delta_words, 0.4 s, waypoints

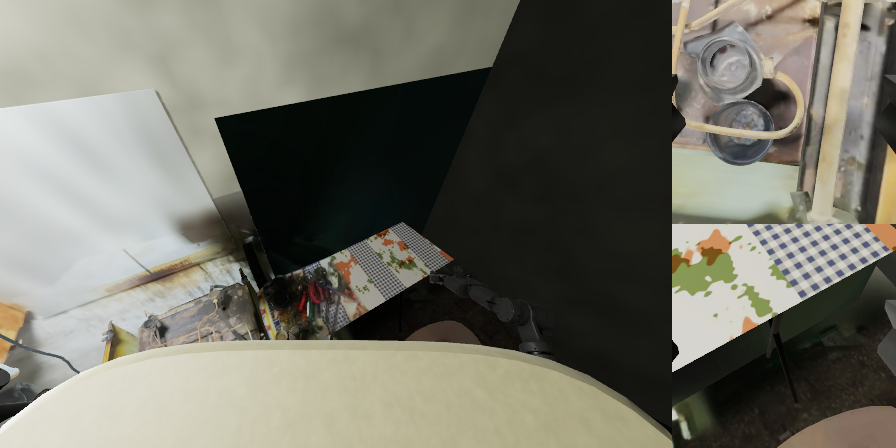R 421 788 472, 0 70 72, 100 1 -2, 78. L -628 866 79, 25 95 18, 58 0 -81, 77. Base. Camera 905, 0 73 68, 100 0 0

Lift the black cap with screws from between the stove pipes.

R tipaway 0 L right 0 tipaway 0 B520506485
